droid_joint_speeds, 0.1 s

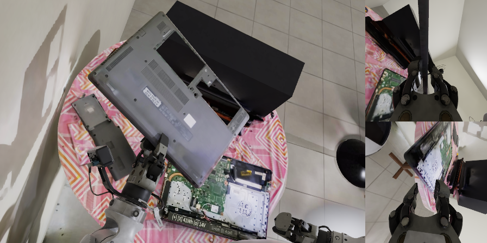R joints -140 -47 111 -92 -148 13 -60, 149 -337 33, 43 75 -50, 51 26 82, 42. L joints 115 -77 -67 -125 21 -8 0, 350 55 272, 88 -47 9, -24 -26 94, 4. Camera 151 201 868, 36 -29 -89, -11 -96 27

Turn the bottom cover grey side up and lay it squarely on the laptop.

[0.10, 0.00, -0.10, -0.12, -0.05, -0.14, 0.13, 0.65, -0.01, 0.00, -0.01, 0.00, -0.01, 0.00, 0.00, 1.00]
